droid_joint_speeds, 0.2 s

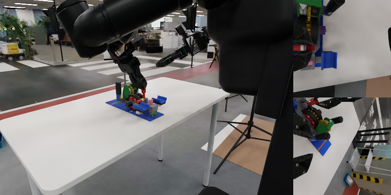R joints -21 -77 37 -128 -66 21 1, 460 -156 209, 59 62 -51, 72 -69 0, 36. L joints -64 40 -70 -112 29 61 -51, 400 19 130, -8 -50 -86, -99 -1 10, 11. Camera -232 644 403, 65 -68 -34, -72 -70 0

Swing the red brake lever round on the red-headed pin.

[0.00, 0.00, 0.00, 0.00, 0.00, 0.00, 0.00, 0.62, -0.21, -0.27, -0.14, 0.74, 0.03, -0.20, -0.60, 1.00]
